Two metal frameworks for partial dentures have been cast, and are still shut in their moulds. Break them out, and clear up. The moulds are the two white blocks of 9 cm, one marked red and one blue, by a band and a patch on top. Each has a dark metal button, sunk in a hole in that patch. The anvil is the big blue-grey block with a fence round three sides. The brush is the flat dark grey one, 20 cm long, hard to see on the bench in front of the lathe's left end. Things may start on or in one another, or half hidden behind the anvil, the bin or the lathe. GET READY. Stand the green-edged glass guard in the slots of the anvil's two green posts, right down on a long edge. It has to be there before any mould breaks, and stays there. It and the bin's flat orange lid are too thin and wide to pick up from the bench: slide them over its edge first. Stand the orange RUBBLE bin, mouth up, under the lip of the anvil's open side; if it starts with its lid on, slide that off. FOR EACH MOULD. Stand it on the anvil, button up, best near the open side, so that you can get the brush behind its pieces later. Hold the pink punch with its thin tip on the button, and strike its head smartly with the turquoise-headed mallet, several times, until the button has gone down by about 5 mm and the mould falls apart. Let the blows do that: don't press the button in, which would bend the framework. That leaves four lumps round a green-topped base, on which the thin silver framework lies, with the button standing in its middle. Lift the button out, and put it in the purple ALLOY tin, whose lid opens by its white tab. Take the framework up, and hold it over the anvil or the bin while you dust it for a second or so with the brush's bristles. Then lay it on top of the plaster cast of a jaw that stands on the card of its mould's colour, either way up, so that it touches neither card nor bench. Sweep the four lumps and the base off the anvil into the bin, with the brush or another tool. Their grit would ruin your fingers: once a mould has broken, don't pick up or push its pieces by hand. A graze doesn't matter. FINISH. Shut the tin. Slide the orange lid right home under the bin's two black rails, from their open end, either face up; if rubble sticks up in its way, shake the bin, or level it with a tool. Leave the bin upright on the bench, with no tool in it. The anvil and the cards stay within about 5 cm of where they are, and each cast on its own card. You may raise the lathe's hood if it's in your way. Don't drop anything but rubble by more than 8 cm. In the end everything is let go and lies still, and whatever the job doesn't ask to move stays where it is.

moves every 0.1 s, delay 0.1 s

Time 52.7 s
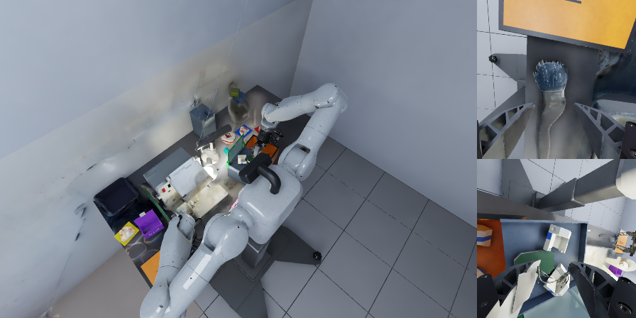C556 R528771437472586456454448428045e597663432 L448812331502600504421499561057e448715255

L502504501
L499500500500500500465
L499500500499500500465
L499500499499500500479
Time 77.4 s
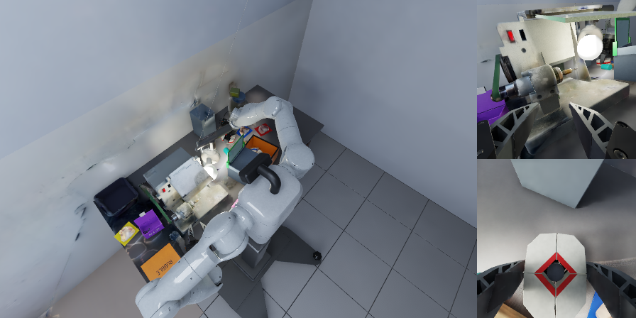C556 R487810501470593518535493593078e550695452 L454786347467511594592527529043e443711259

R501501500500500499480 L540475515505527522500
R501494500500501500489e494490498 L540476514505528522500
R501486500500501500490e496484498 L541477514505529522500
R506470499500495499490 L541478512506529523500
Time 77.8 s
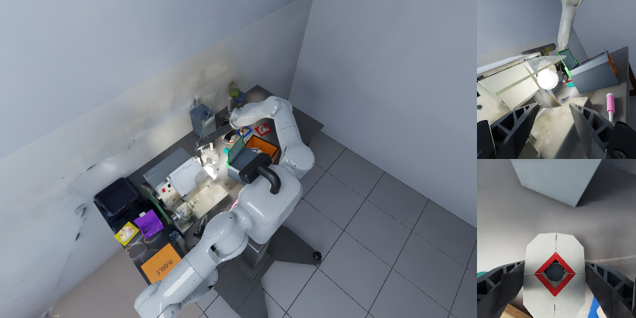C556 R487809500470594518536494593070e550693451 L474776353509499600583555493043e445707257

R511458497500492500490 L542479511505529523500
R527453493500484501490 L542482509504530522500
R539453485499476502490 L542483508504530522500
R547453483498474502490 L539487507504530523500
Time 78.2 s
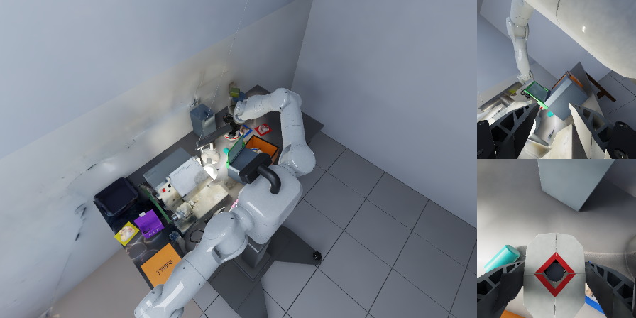C556 R495794496468594511516494598070e559681450 L494769356552503585551579465043e447704254

R547452483498473502490 L537490507504530522500e490504509
R546454481499471502490 L533495508504531523500e483512516
R545457477500470502490e553485480 L532498507504532524500
R541465466500468502490e552490478 L526502508504531524500
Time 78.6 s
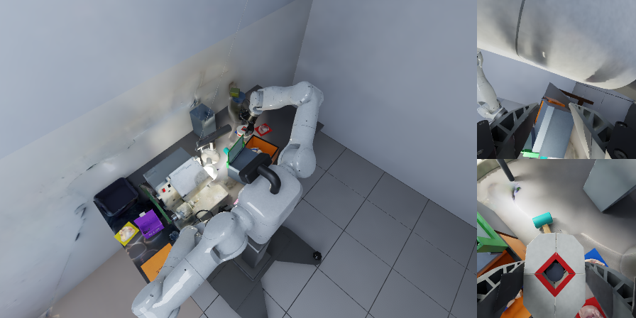C556 R516777486467594493473498596070e579670444 L509767358581524554503589455042e443707259

R535471458500467504490 L521505509504530524500
R529483449502466503490 L516511508503530526500
R524493444503467503490 L513515508503530527500e474532565
R511501445502475502490 L508519509504529528500e480528574
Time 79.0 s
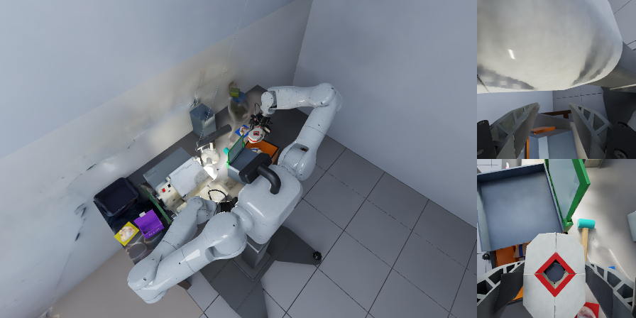C556 R531769467472594478430496571070e594665435 L517772360582555517452582468042e431716279

R500505452502483501490 L504521512504527527500
R488508457501490501490e506501497 L498525513503526527500
R480510460500496501490e503507503 L493529514503526528500
R481516472 L487532517504526529500
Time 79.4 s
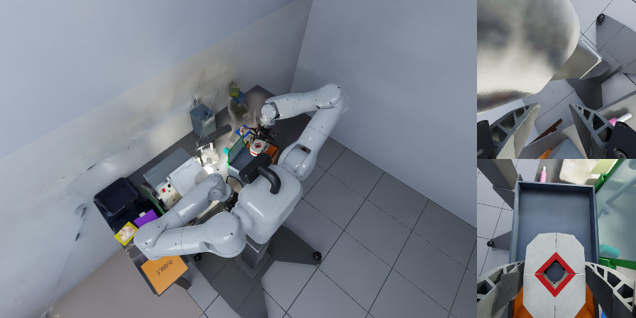C556 R530772448477594475416494555070e598663431 L518782364555583492417555498042e427723312

R490523483 L483533519504526530500
R496520492 L478534521504525530500
R498514496 L475534522505524529500
R499506500 L472534522505522526500e530481552
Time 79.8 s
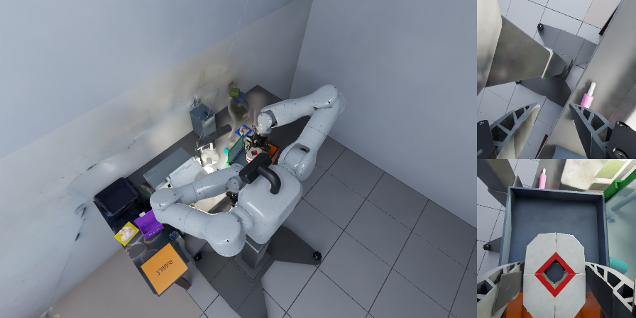C556 R526779442476594474416493553070e597667435 L510796373511599487408515535042e434718343

R499502501 L471532521504520524500e530481544
R499501501501500500514 L475523515503514518500
R499500501501501500510 L485514508502508510500
R499493501500500500507 L492507503500503505500e509485512
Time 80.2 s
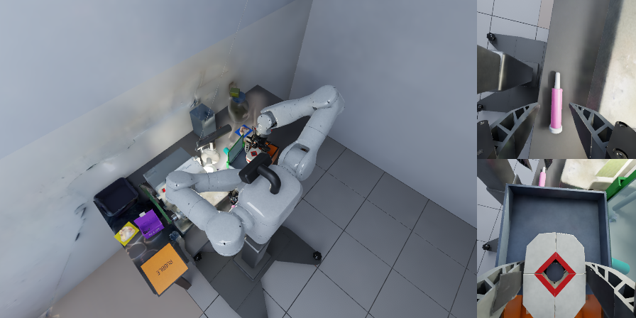C556 R526780442476594474416493554074e597668435 L501806381480598495419487557042e445713359

R500485500 L497503500e508479512
R502477505 L495500502
R504472508 L496501501
R510480522 Le506483507
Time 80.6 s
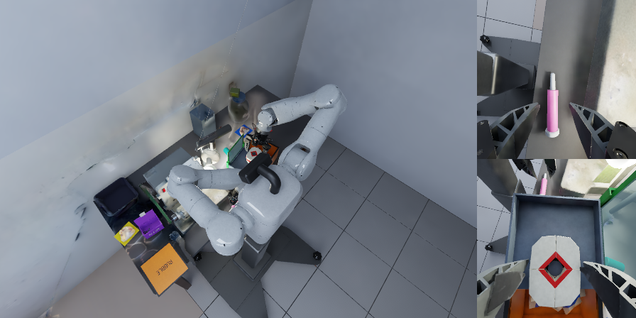C556 R527773442476593473416494553078e598665433 L500807381477597495420484558042e447708362

R517489534 Le508479508
R509497539499502497500 L496499502
R498501539497503494500
R479509539494504491500e466527535 L501501499
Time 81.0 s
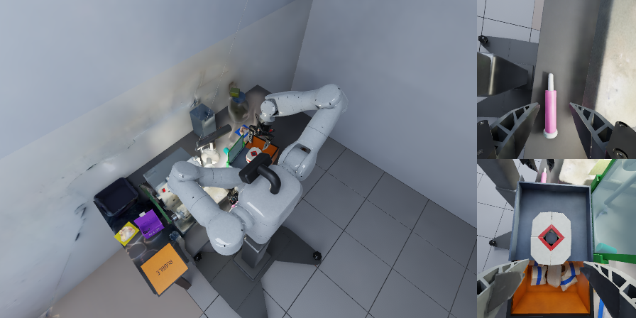C556 R531769455479594472416497554078e596665433 L500807381476597495421484559042e449704364

R481510525495504493500e471520527 Le507484506
R474515525494504492500 Le508481507
R466525533496507487460 L497499501
R457537539500508485460 L500500500
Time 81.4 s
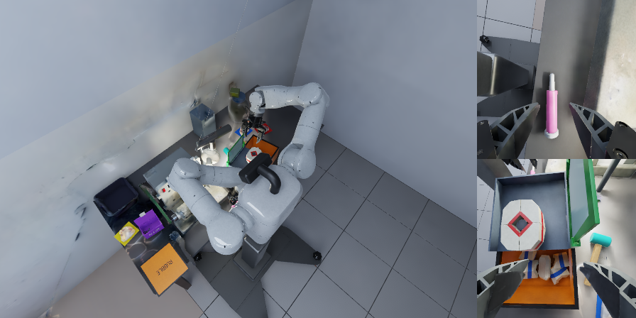C556 R521772468487593466420511559071e580672444 L500807381477597495420484558042e450701365

R461550527505509485472
R463557521510510486491
R470555509513509489500 Le507487504
R475552503515508491500 Le507486505
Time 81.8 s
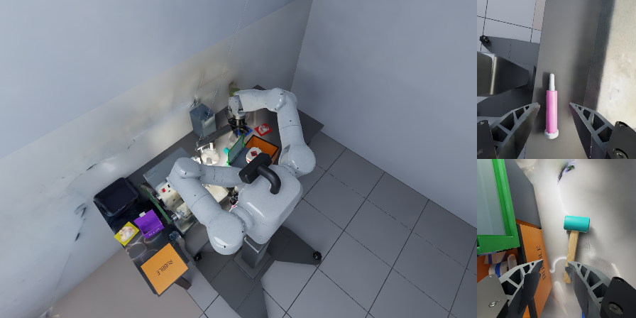C556 R505790480501597477433518572037e550682449 L500807381477597494420485558042e451700366

R485537497510505494500 L498500501
R491524496506503497500e486513498
R497511499503502498500
R498503498
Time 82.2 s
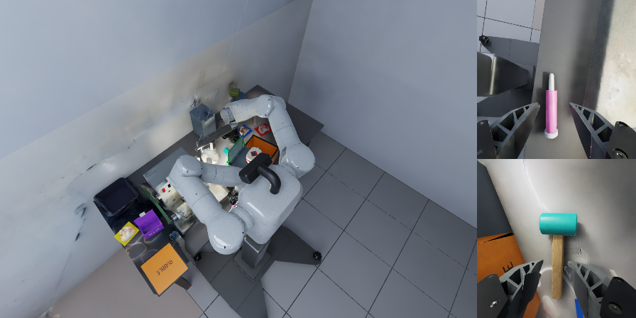C556 R499803481507599489440512579037e540688448 L500807381477597495420484558042e452698367

hold
hold
hold
hold
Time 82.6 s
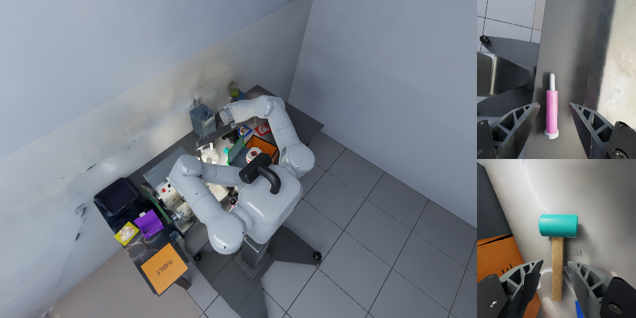C556 R499804480507599490440513579037e539689448 L500807381477597495420484558042e453698367

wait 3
R500510500 L500506501
R500519500 L501513502
R501525499 L502517500
R500525499 L501518498
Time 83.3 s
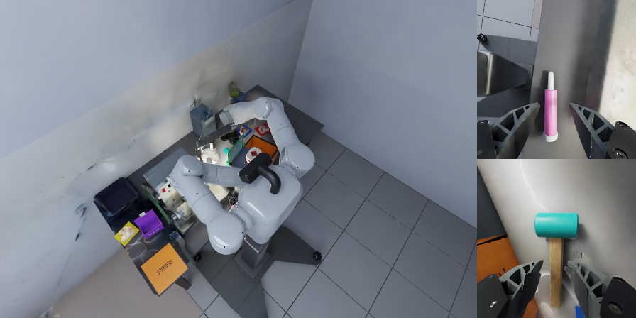C556 R499809480508599490440513579037e538692448 L500811382477597495420484558042e453699367

R500515499 L501511498
R500505499 L501504498
R498500500500500501473 L501500499500500499466
R498500500500500501473 L501500499500500499466
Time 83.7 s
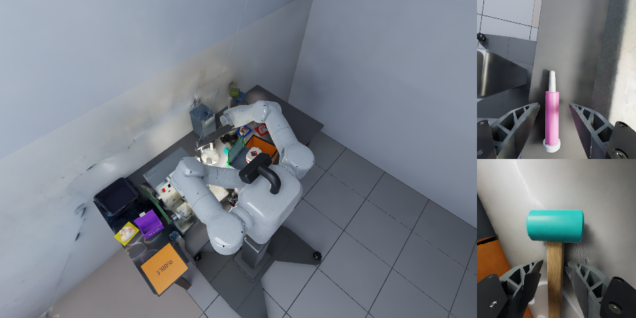C556 R499814480508599490440513579031e537696448 L500814382477597495420484558036e454702368

R500493500500500501485 L501500498500500500480
R500485500500500501490e498484498 L501500499500500500491e503496502
R499468507502498506490e511468500 L502492499500500499491e502489501
R497454513504496511490 L500484499500500500491
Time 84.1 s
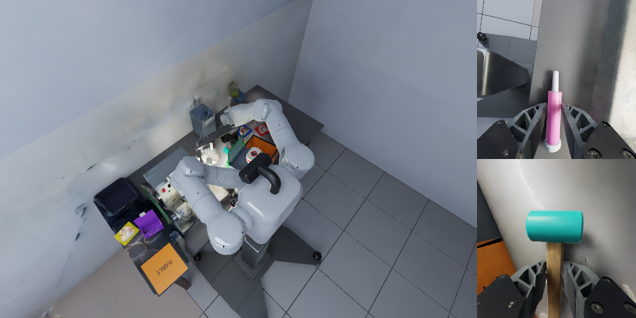C556 R499810480506599490439512579021e539692448 L500814382477597495420484558019e454701368

R498441516505494519490 L505469509502490498490
R498435516507492524490 L509458518503481495490
R502433510508490527490 L513448531508473492490
R503433505508489529490 L516444537511467491490
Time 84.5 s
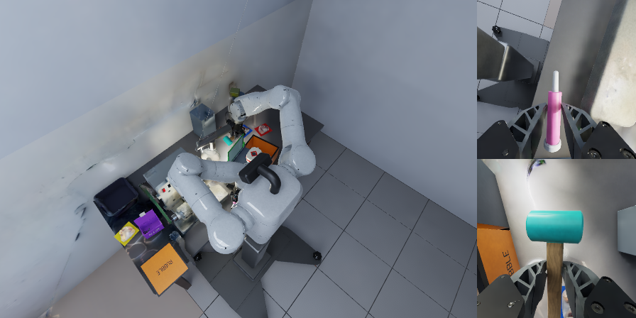C556 R498788486479598498431487571021e559676447 L503801385484598492409488541019e452693366

R507435497508488530490e599499483 L518442541514468490490e485483483
R510437492510487531490e604523477 L519442543516470490490e485490484
R511445488509488529490 L522446543520475488490
R503462487506492520490 L513468527514489494490
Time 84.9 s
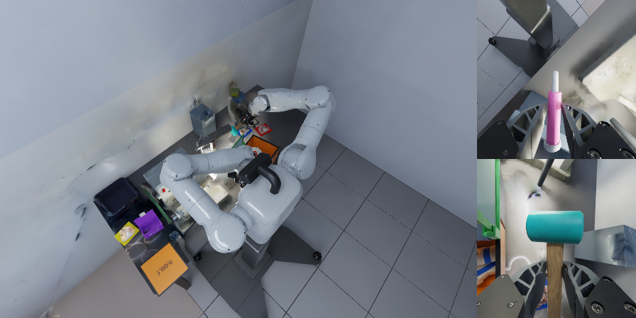C556 R503764484443582502431451553021e594675440 L511778401499600509400499494019e447685360

R503461485507491521490 L512469525515490494490
R505470489506492516490 L508478519511492495490
R515467484509491519490 L511473527518497494490e493503493
R520459473513486526490 L515468539528497493490e491507493
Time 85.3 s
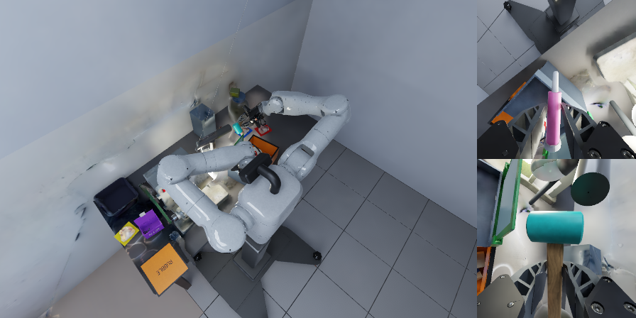C556 R505751478423563500441428538021e609677430 L515767412505595530402511482019e444683357

R530461465513485526490 L520469540533504492490
R530462464513485526490 L518476537534510495490
R526465466511486525490 L512487532533515499490
R523468470510488523490 L511494529533518502490
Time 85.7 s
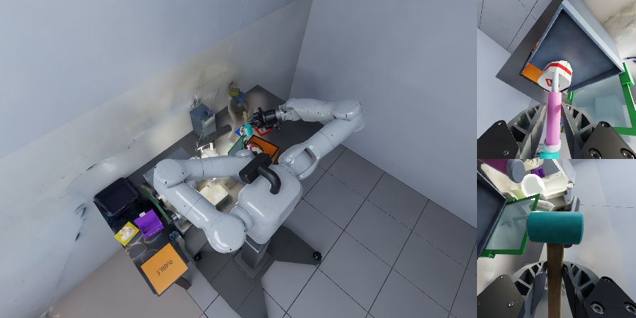C556 R515735464406531489468406509021e618673418 L522754430518568571403525500019e441686354

R516477480507492516490 L506502526531519506490e495517499
R510485488504496510490 L505506524531520508490e498520503
R504493495502498505490e499496499 L501511519524515507490
R501497499e495492502 L499516514517510506490
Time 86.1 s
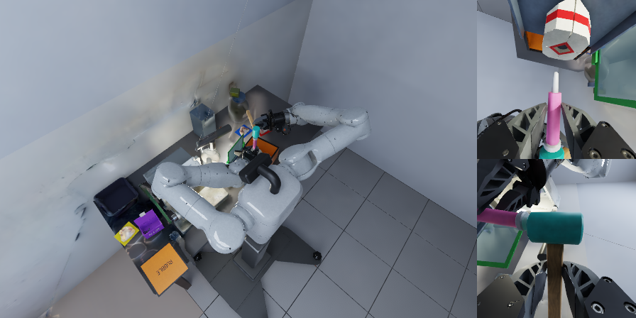C556 R521727456403513480487401498021e623677413 L527751441538531587408508537019e440692354

L500517508509506503490
L499521503502502502490
L501511501
L500504501
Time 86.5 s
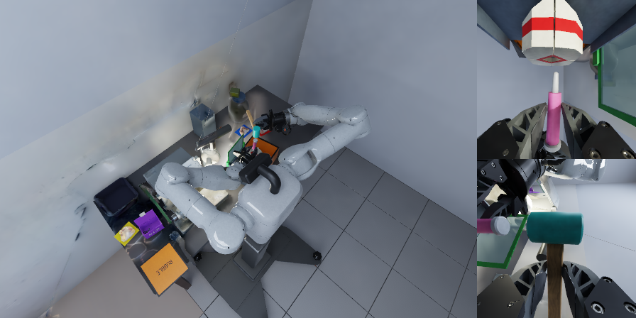C556 R521727456403513480487401498021e622675414 L527757444543522587411499545019e441696357

hold
hold
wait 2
R502500501 L502505499499500499490
R504499501 L502510499498499498490
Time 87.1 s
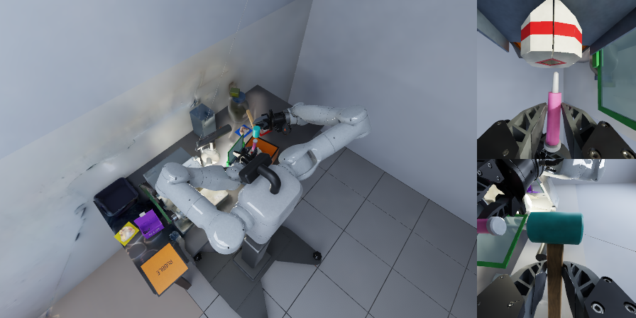C556 R521726456403513480488401497021e622675414 L527758444543522587411500545019e442697357

R503497501 L502514498497499498490
R501496500 L502514499497499498490
R500540500e492511521 L501508499
R500585500e485533542 L500503500
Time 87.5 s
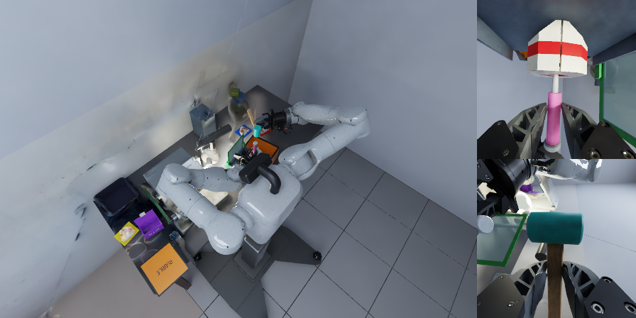C556 R522726456403513480488401497021e622674413 L528762444543524587410503544019e442700358

R501536496496500499490 L500502499
R500460497497500499490 L500502499
R500443500 L499502500
R499459500e496473485 L500503500
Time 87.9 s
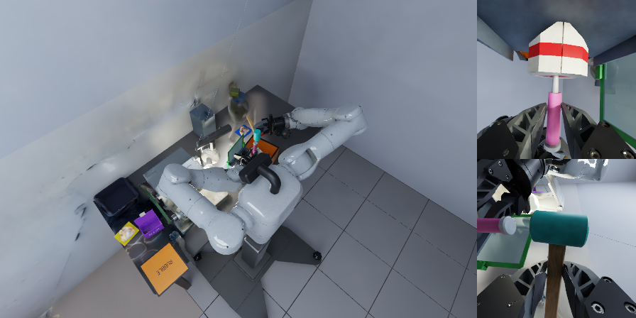C556 R522732456403512480488401498021e619676419 L528763444543524587410504544019e442700358

R500528499e492506516 L500503500
R500589499 L500503499
R500538496496500499490 L499503499
R500456497497500500490 L499503499
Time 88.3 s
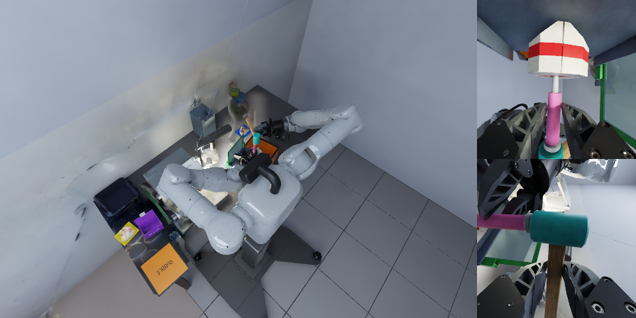C556 R522743456403513480488401497021e618677421 L528763444543524587410504544019e442700358

R500439501e497459476 L499502500
R499459500e493469485 L499503500
R500533497 L500503500
R500591499 L500503499
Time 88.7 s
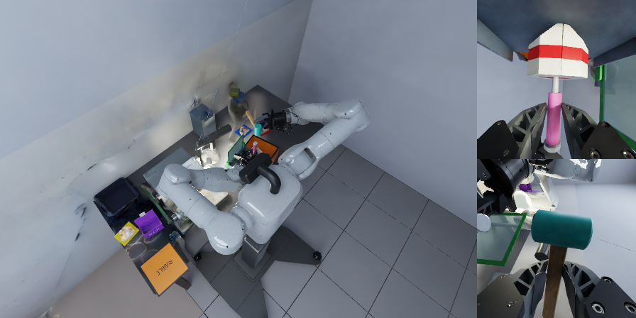C556 R522728457403512480489401495021e617668416 L528763444543524587410504544019e442701358

R500538496496500499490 L500503499
R500453498497500500490 L500503499
R500442501e495458477
R499469500e492473489
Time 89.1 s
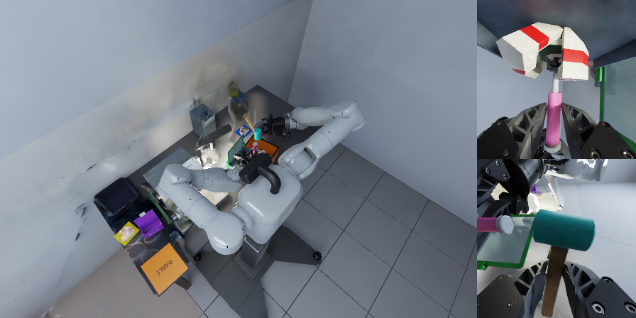C556 R522732457403512480489401498021e616672420 L528764444543524587410504544019e443701358

R500493498
R500498499
hold
hold
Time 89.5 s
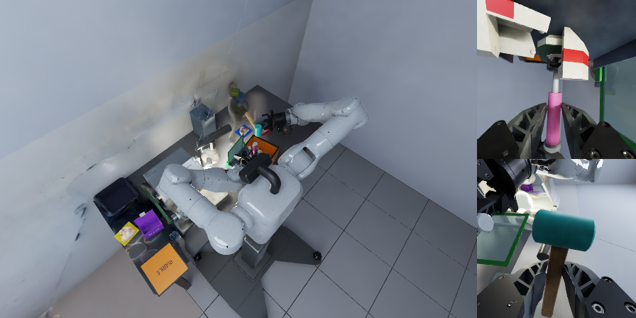C556 R522727456403512480488401497021e614666418 L528764444543524587410504544019e443701358

hold
hold
hold
R500495500
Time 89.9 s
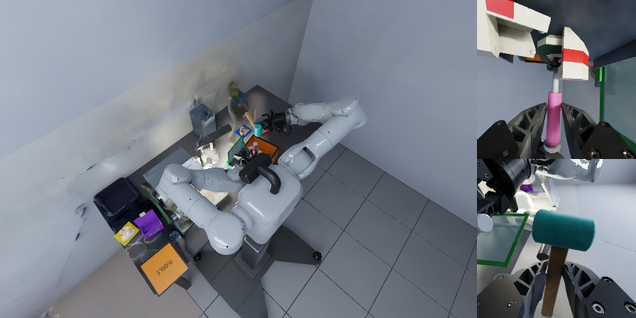C556 R522727456403512480488401497021e614666418 L528764444543524587410504544019e443701358

R500490500 L500502500
R500541500 L500502500
R500594500 L500502499
R500537497497500499490 L500502499
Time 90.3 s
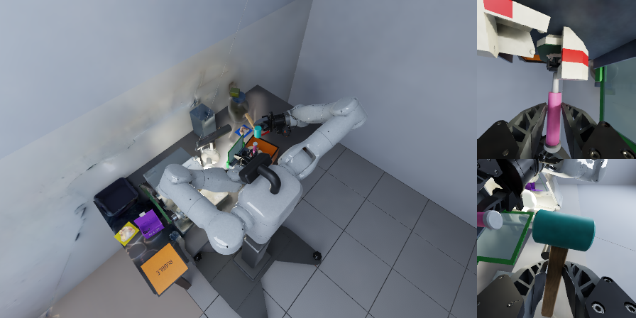C556 R522731457403512480489401494021e615668419 L528764444543524587410504543019e443701358

R500450498 L500502499
R500440502e491454477
R499468500e489472489
R500493498
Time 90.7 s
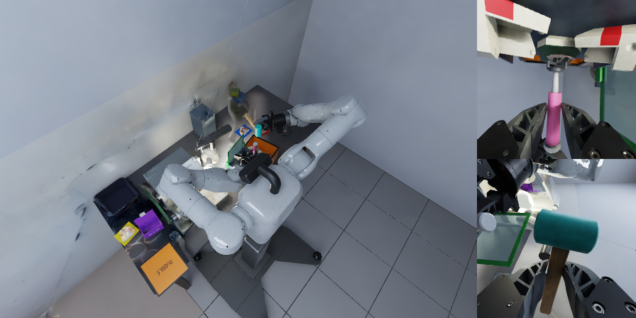C556 R522728456403512480488401497022e613666419 L528764444543524587410504544019e443701358

R500498499
hold
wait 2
R496504507500501498490 L499494499
R492509513499503495490 L499486499
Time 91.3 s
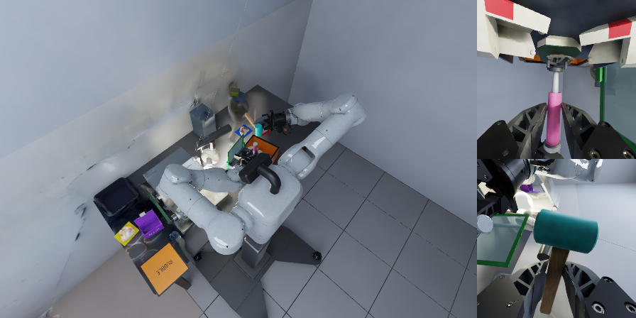C556 R522728457403513481487401497022e611664419 L528764444543524587410504543019e442700358

R484519527499506490490 L498483490494500501490
R477528539499508485490 L498480482490499502490
R472535545498511482490 L496487466482499506490
R470540546498512479490 L493495453475498509490
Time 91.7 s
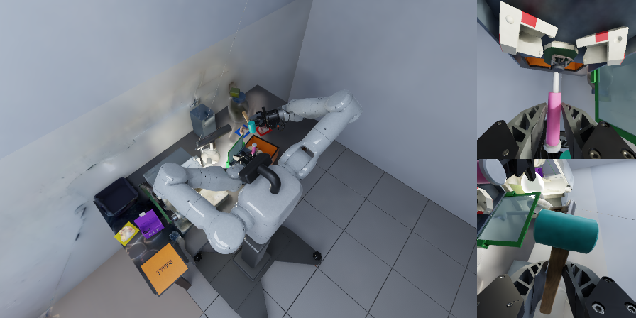C556 R515737470405530491470405502022e607665425 L525763437540540583409507540019e440693354

R472547541496513476490 L491500448473499511490e493467478
R473550538495516475490 L490505448473500512490e497474484
R476556528493517473490 L488512452474501513490
R479558521492518472490 L486518454474502515490
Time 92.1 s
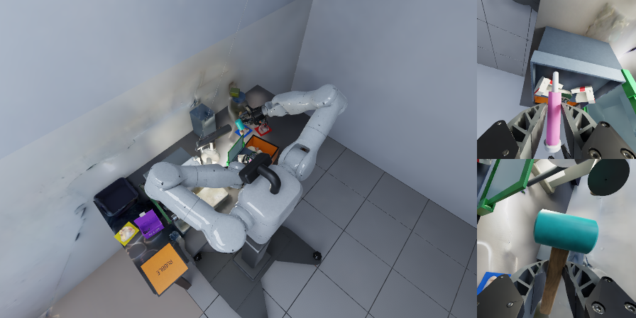C556 R504756488421561509441421519022e594666435 L520769414527578557407507535019e438681349

R484561511491519470490 L483527458475504517490
R488562504490519470490 L481533463477505518490e519498522
R492563494488519470490 L478541467478505519490e521510529
R496564489488521470490e429530514 L480546469479506518490
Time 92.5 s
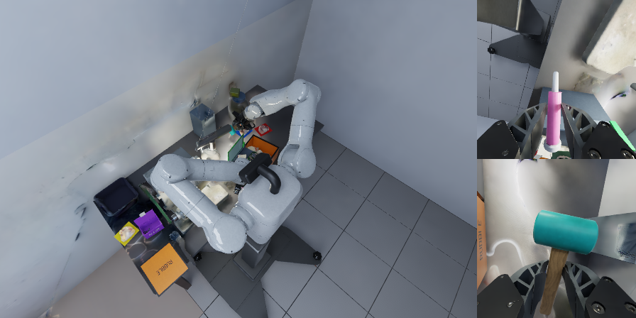C556 R499779494458589517426455550022e568667443 L511782395505597522408496539019e446677355

R498561482488521471490e435540510 L479551473481508518490
R500558477488521474490 L477554476482509518490
R501550482492514482490 L484547485488507512490e519540523
R501543489495507489490 L492539493494504507490e506542512
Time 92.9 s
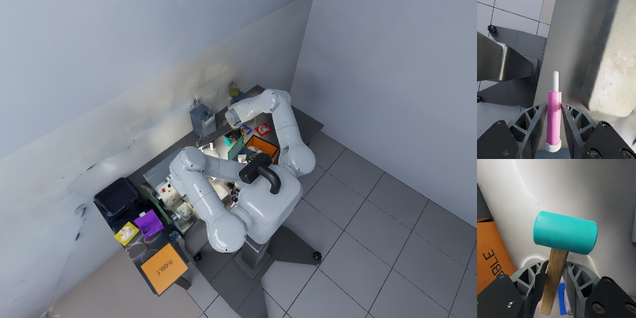C556 R499800488496600508435491575022e544679447 L503801384483598497415487551019e457684367

R503529495498503495490 L500527497497501502490
R501518499 L502516500
R500507501 L501506503
L502501502e497505498
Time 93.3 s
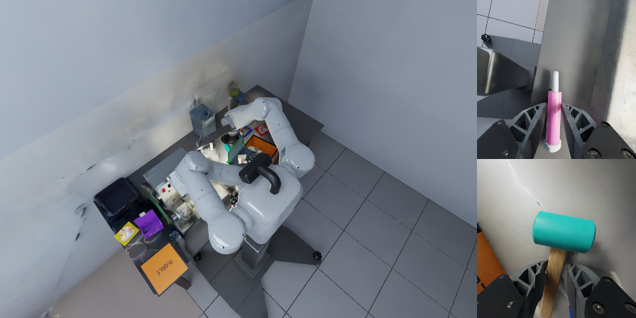C556 R500813484506600504439500579021e536690447 L500813382476597491418485555019e459697371

R499499501500500500514 L502499503501500499520e497504498
R499499501500500500513 L503499503501499499520
R499499500500500500509 L502498503501499499514
L502498503
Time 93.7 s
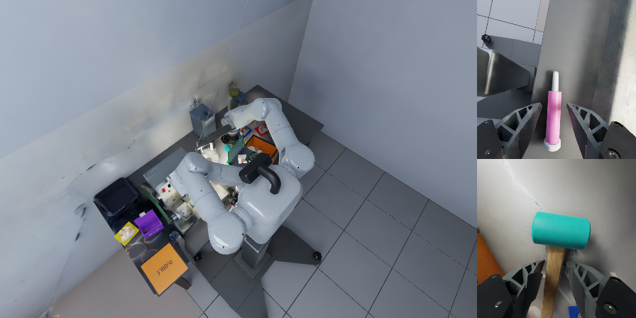C556 R499813485506600504439500579032e536691447 L500813381476597491418485555036e458698370

L501499502
hold
hold
R500493500
R500486500
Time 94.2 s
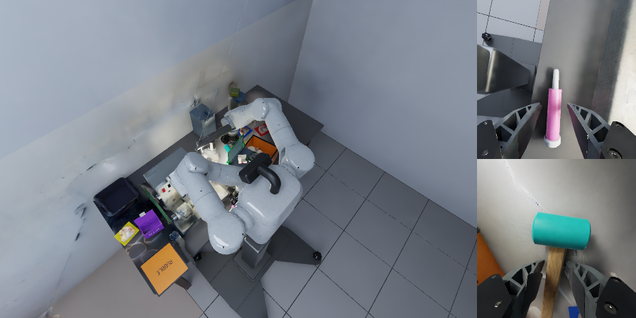C556 R499813484506600504439500579033e536690447 L501813382477597492418485555037e458697370

R501482502 L500492501
R502482503 L500485500
R502489503 L503471500498492498500e491487493
R502496502 L507461500494484496500e489482490
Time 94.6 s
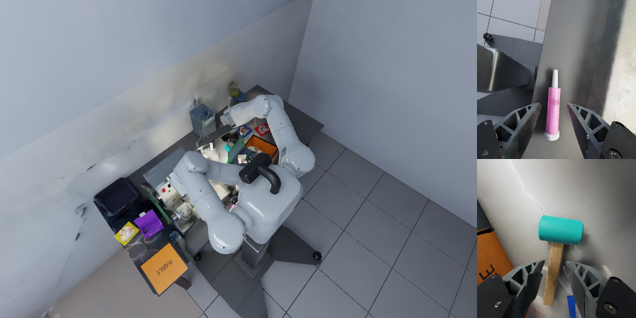C556 R499807484506600504439500579033e537686446 L501809381478597490416486553037e457694369

R504500501 L513455505492473494500
R503500502 L516453509490465494500
R502500503e496498498 L516455516492460495496
R502500502e495498497 L516457519493458495500e489486488
